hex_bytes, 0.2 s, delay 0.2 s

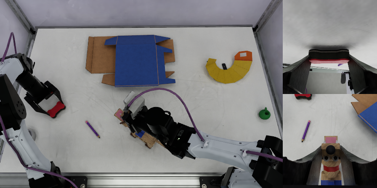R -65 725 259, -77 32 56, 59 1 81, 32. L -380 849 334, 23 95 -21, 67 0 74, 67. Camera 869, -1 91 42, 100 1 0

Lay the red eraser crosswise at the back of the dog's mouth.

800800800800800800B4F7188947C17F38627EA50D
